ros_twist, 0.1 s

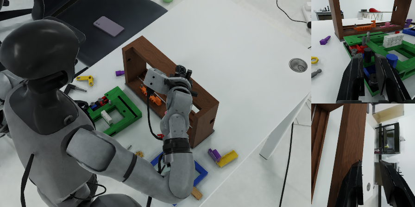R 348 -69 214, 68 59 -43, 50 6 87, 24. L 150 139 37, 84 -55 1, -55 -84 0, 16. Camera -168 -475 1054, 40 38 -84, 69 -72 0

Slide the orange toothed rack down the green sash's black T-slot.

right_twist: {linear: {x: 0.000, y: 0.000, z: 0.000}, angular: {x: 0.00, y: 0.00, z: 0.00}}
right_gripper: {position: 0.024}
left_twist: {linear: {x: -0.026, y: 0.020, z: -0.002}, angular: {x: 0.00, y: 0.00, z: 0.00}}
left_gripper: {position: 0.016}
